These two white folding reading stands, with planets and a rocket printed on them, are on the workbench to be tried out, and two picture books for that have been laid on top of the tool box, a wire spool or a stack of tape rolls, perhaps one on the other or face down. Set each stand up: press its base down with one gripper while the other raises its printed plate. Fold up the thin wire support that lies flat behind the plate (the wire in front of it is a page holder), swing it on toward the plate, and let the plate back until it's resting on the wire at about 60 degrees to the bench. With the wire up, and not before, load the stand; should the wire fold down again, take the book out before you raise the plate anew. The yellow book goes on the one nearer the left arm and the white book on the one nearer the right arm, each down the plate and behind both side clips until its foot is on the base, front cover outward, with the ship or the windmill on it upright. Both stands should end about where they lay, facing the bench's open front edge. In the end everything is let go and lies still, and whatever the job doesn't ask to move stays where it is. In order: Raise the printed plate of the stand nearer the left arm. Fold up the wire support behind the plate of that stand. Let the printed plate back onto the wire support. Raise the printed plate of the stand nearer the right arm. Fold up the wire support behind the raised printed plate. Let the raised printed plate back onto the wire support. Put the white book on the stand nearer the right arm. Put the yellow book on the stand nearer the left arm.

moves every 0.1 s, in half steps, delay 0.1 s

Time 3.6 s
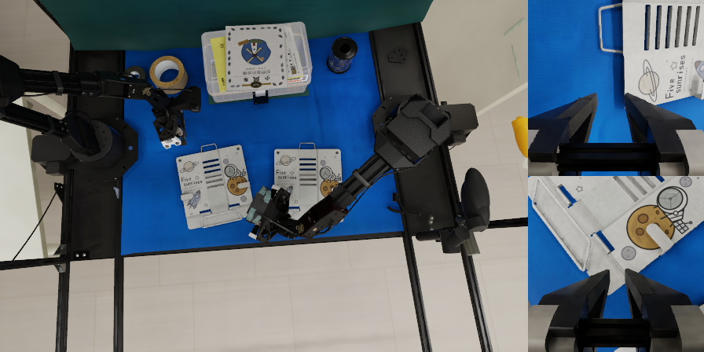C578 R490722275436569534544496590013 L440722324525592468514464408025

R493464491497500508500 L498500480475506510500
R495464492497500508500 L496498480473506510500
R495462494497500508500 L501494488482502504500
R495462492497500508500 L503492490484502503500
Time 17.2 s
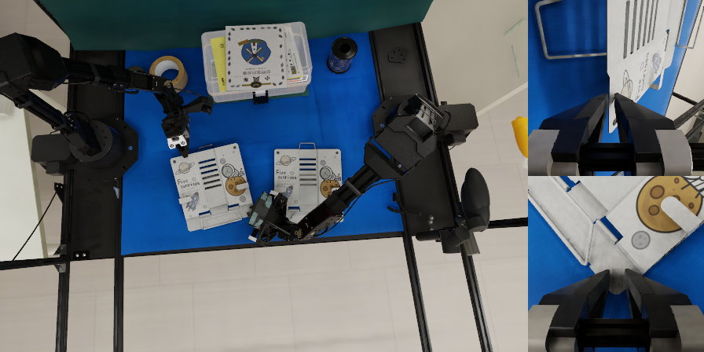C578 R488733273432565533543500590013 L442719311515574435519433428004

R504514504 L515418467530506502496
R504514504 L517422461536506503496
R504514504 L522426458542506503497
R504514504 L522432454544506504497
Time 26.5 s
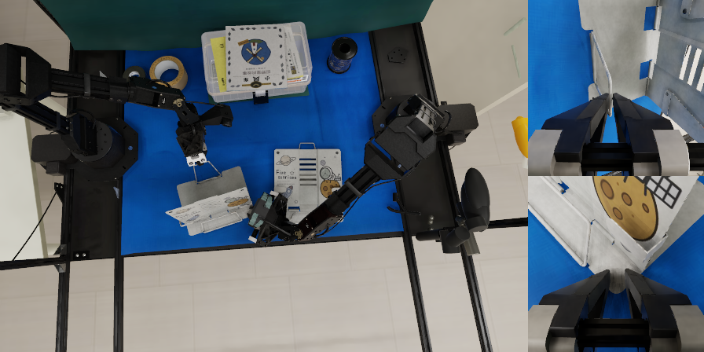C578 R488733272431565533543500590012 L457711301514584447523445420002

R504512504 L526494432475502488498
R505514506 L524508434473500488498
R504512504 L524520430469502487498
R503514506 L519520443475500492499
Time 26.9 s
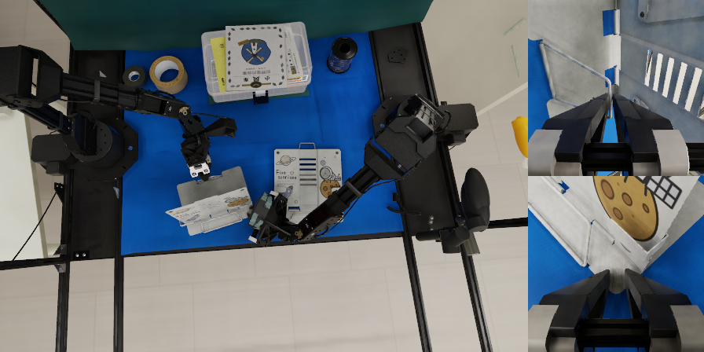C578 R488733272431565533543500590012 L460712290518574435519433429002

R504512504 L516532449475500492499
R503514506 L516542447471500490499
R506514504 L514538457477500492499
R503514506 L506536472480500494499
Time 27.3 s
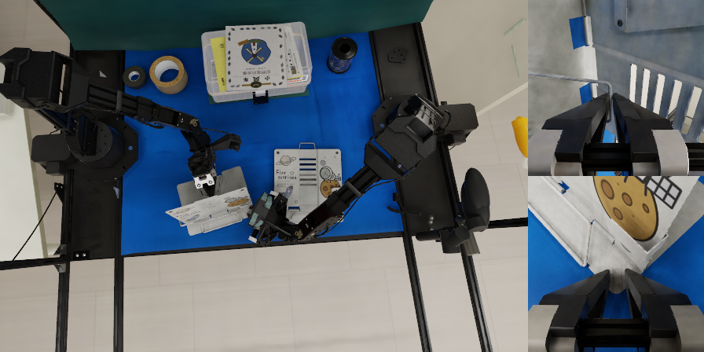C578 R488733272431565533543500590012 L464718280521561424515421441002

R503512506 L504536478481500492499
R503512506 L501526488486500495499
R504512504 L500514498494500498499
R504512504 L496506502498502498527
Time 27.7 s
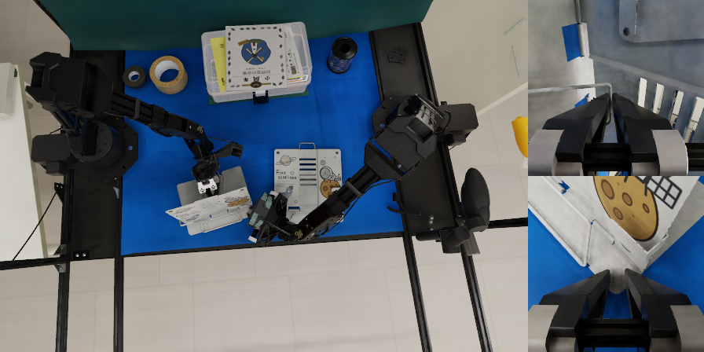C578 R488733272431565533543500590012 L465723276523552418513415450001

R503514506 L496504504500502498527
R505514506 L498500504500500498519
R505514506 L500496502
R504512504 L502494502
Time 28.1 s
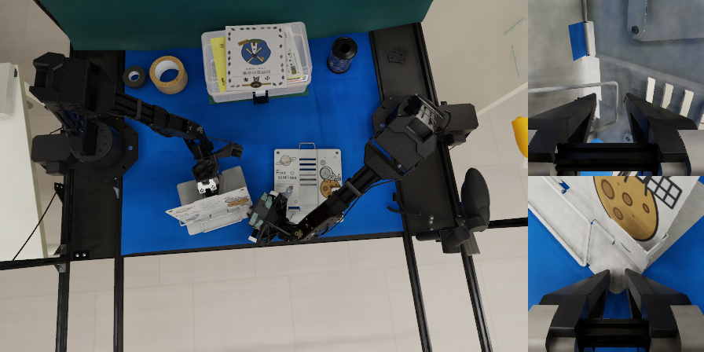C578 R488733272432565533543500590012 L464725276523553418513415449026

R504512504 L502494500
R504512504 L502494500
R503514506 L502494500
R503514506 L502492502
R503514506 L497482518
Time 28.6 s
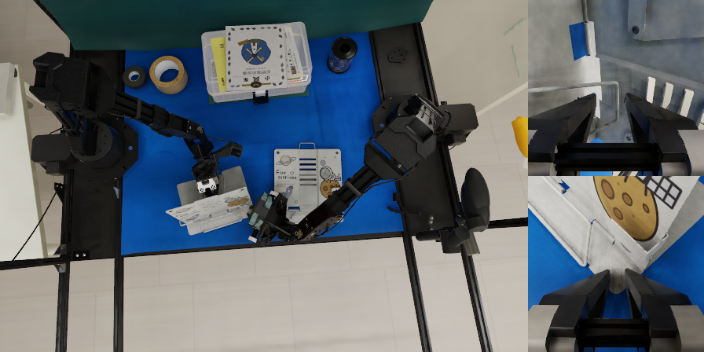C578 R488733272432565533543500590012 L464724277523553418513415449027

R503514506 L491476531
R503512506 L489460537502500500505
R503514506 L483450531504500502505
R503514506 L476418524512502503507
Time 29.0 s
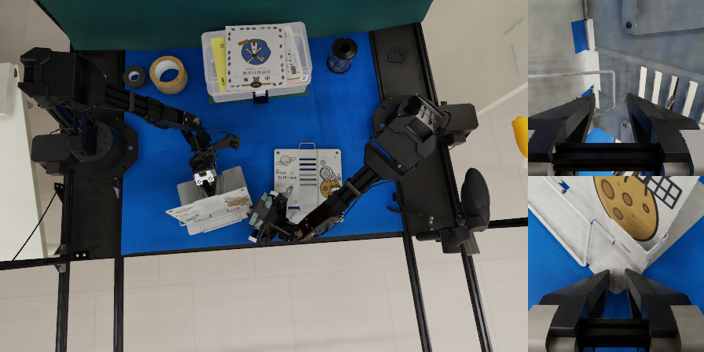C578 R488733272432565533543500590012 L463718283524553419513415448031

R505514506 L472392520520500506505
R503512506 L471376510528500504507
R506512504 L472372502532502505505
R504512504 L482376470538504505507
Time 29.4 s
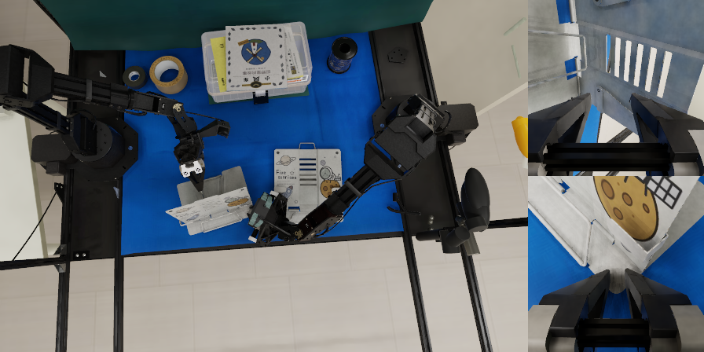C578 R488733272432565533543500590012 L457701285521563426519423440038

R504512504 L490384447544504506505
R505514506 L502430426542506503507
R505514506 L511472421538506501505
R506514504 L517494441524504498500
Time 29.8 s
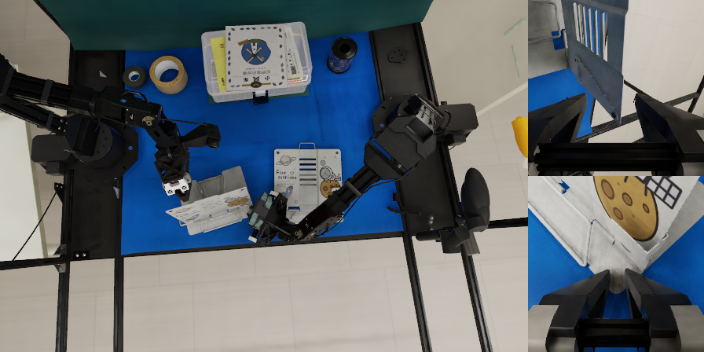C578 R488733272432565533543500590012 L453685275514582445523443421047

R506512504 L516528473516502497500
R504512504 L516556497510498497500
R504512504 L512550501506498499500
R503514506 L500540526
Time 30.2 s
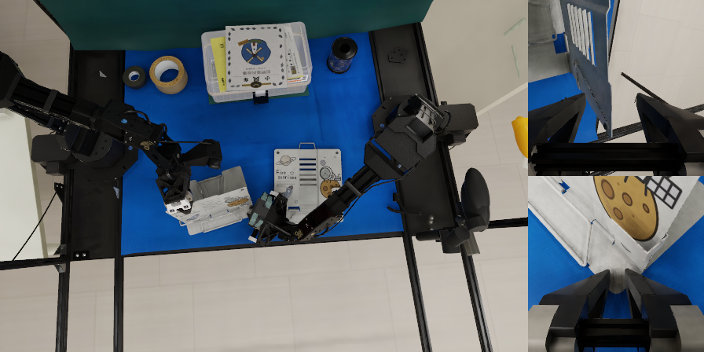C578 R488733272432565533543500590012 L454690272514586450522448417047

R505514506 L490532549504500500500
R504512504 L494522550
R504512504 L494514552
R503514506 L492514553
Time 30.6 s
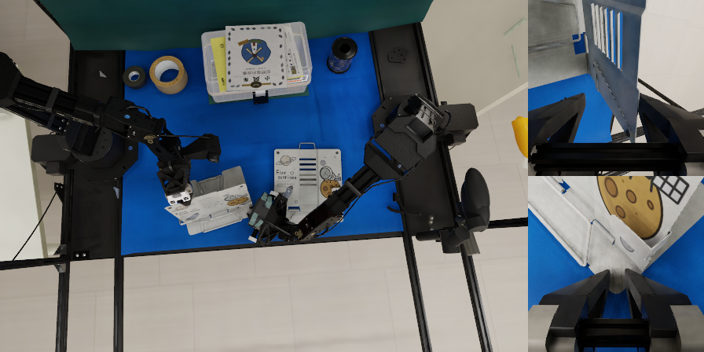C578 R488733272432565533543500590012 L451695279513586451521449416048

R505514506 L491516555
R504512504 L494514548
R504512504 L495512538
R503514506 L498510530
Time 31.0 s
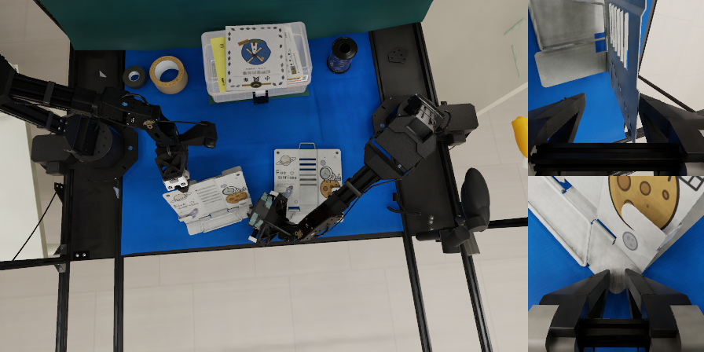C578 R488733272432565533543500590012 L449697288513586451521450416048

R506514504 L500510524
R506512504 L502508520
R504512504 L503508518
R504512504 L503508516
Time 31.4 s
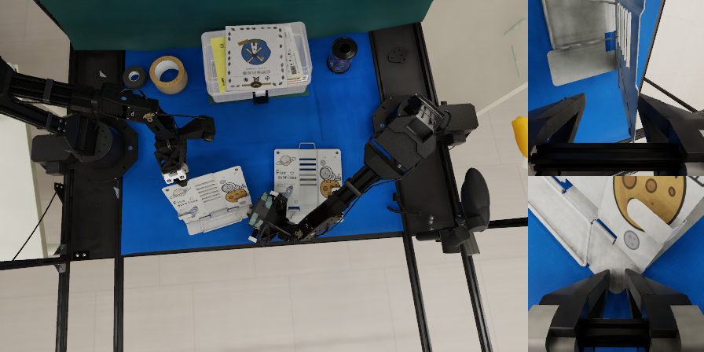C578 R488733272432565533543500590012 L448698290513586451521450416048

R506514504 L503510516
R505514506 L502512520
R505514506 L503510516
R505514506 L505508514
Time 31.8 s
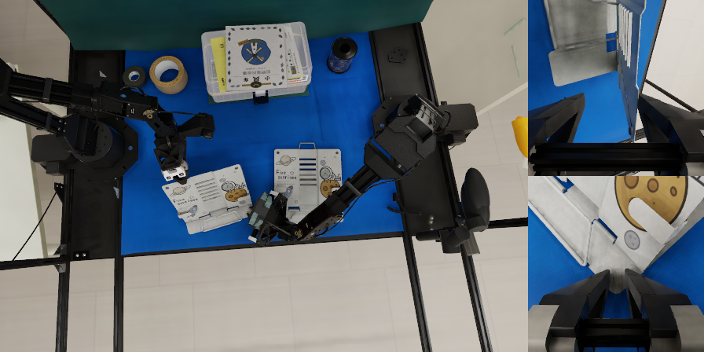C578 R488733273432565533543500590012 L448698292514586451521449417048

R506512504 L505508510
R504512502 L505510510
R504512502 L503508510
R504512504 L505508508
R504512502 L503508510
R503512506 L503508506
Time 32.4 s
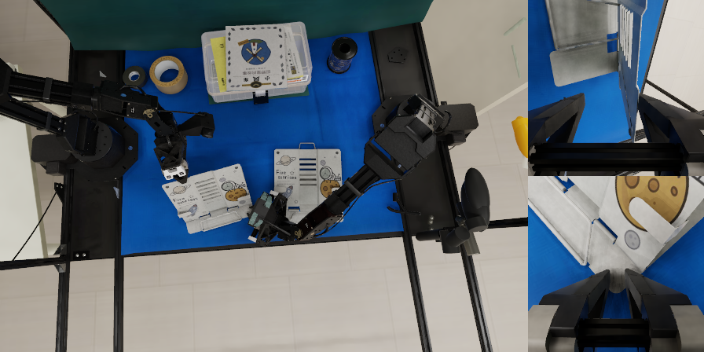C578 R488733273432565533543500590012 L448699292514586451521449417049

R506512504 L501506506
R506512504 L502504504
R504512502
R504510502
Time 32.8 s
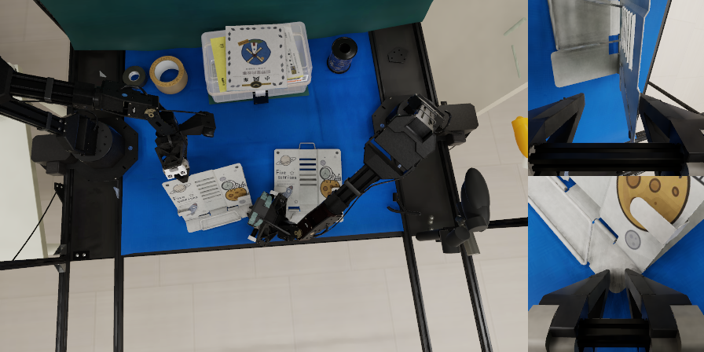C578 R488733273432565533543500590012 L448699293514586452521450416049

R504512504
R506512504
R504512502
R504512502
R506512504
R504512504 L500492502
R504510502 L500482504
R504506502 L497462510500502502507
R506502502 L499438512500504500507
R506486502 L501438506498502498508
R506472500 L506446499496502496505
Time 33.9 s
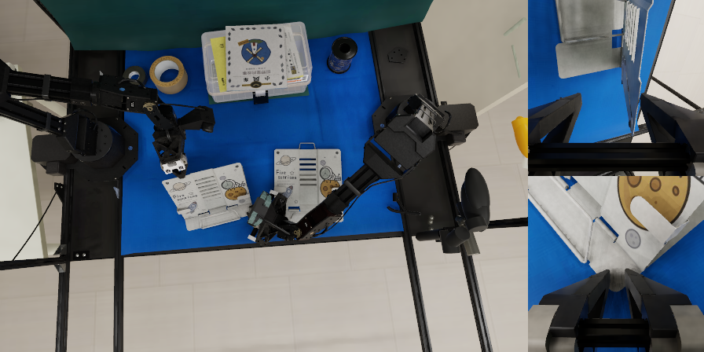C578 R488733273432566533544500590012 L446695297511588453523452415057

R510452497 L507462491497502494500
R517434491 L507472489497502494500
R528426502498500500500 L507476487497502494500
R539420511498500496500 L507478485497502494500
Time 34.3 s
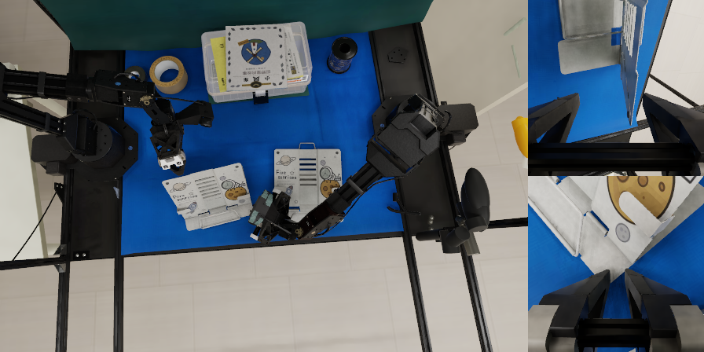C578 R491731274436568535545497589012 L446693298511588453523452415059

R546438532501502488504 L519474488500500494490
R550456546502504480505 L529472490504498494490
R554466555502504478500 L533476495508498495494
R531468541499504488500 L525484492504500496500
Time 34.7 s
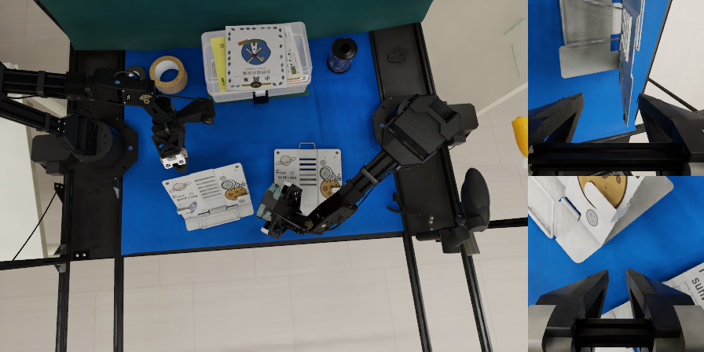C578 R502726281446575537544487589016 L450690299513589456524454414050

R528470544499506488500 L541480493510498495490
R538472549499502482500 L561478495516494495490
R552472556498504478500 L577472494521492492494
R535474543497504486500 L559478493515494493500
